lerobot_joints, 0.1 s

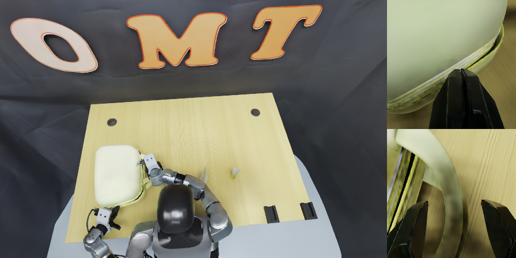R joints -88 9 53 37 91 34 -59, 332 148 97, 66 24 -71, 35 -94 1, 45. L joints 36 24 61 -28 -30 23 -70, 126 295 117, 81 -35 -48, -40 -92 0, 0. Camera -84 -29 1156, 50 -3 -86, -5 -100 1
{"right_j1.pos": -87.7, "right_j2.pos": 9.1, "right_j3.pos": 52.8, "right_j4.pos": 36.7, "right_j5.pos": 90.7, "right_j6.pos": 33.8, "right_j7.pos": -59.1, "right_grip.pos": 55, "left_j1.pos": 36.0, "left_j2.pos": 24.2, "left_j3.pos": 61.0, "left_j4.pos": -28.0, "left_j5.pos": -30.3, "left_j6.pos": 22.6, "left_j7.pos": -70.3, "left_grip.pos": 0}

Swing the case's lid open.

{"right_j1.pos": -87.8, "right_j2.pos": 9.1, "right_j3.pos": 52.8, "right_j4.pos": 36.7, "right_j5.pos": 90.7, "right_j6.pos": 33.8, "right_j7.pos": -59.1, "right_grip.pos": 48, "left_j1.pos": 36.1, "left_j2.pos": 24.3, "left_j3.pos": 61.2, "left_j4.pos": -27.8, "left_j5.pos": -30.4, "left_j6.pos": 22.4, "left_j7.pos": -70.6, "left_grip.pos": 0}
